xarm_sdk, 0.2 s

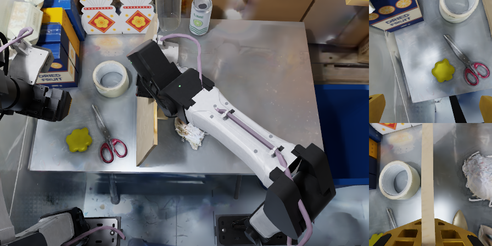R 349 37 174, 57 23 -79, -1 -96 -28, 3. L 269 268 241, 34 -5 -94, -25 -97 -4, 88. Camera -6 -2 854, 33 -5 -94, -2 -100 5
right.set_servo_cartesian([349.1, 36.6, 173.6, -160.4, -32.8, -11.5])
right.set_gripper_position(31)
left.set_servo_cartesian([268.6, 268.5, 241.1, -177.5, -20.1, -15.6])
left.set_gripper_position(792)

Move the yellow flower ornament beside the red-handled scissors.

right.set_servo_cartesian([348.1, 19.1, 164.8, -163.4, -32.9, -11.9])
right.set_gripper_position(0)
left.set_servo_cartesian([267.5, 268.3, 277.3, -178.3, -25.2, -8.4])
left.set_gripper_position(798)
